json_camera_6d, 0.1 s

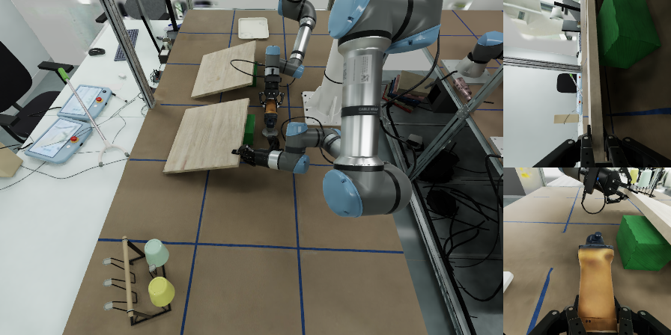R 104 -309 1393, -3 99 17, -100 -4 1, 55. L -70 -63 1131, -87 -16 47, 30 57 76, 18. Camera 1000, -1 -57 -82
{"right": {"position": [0.104, -0.309, 1.393], "rotation": [-0.020, 0.165, -0.986, -0.999, -0.037, 0.014], "gripper": 0.055}, "left": {"position": [-0.070, -0.063, 1.131], "rotation": [0.392, -0.806, 0.444, 0.304, 0.569, 0.764], "gripper": 0.018}}

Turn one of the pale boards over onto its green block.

{"right": {"position": [0.104, -0.309, 1.392], "rotation": [-0.020, 0.165, -0.986, -0.999, -0.037, 0.014], "gripper": 0.021}, "left": {"position": [-0.070, -0.063, 1.130], "rotation": [0.393, -0.805, 0.444, 0.304, 0.569, 0.764], "gripper": 0.005}}
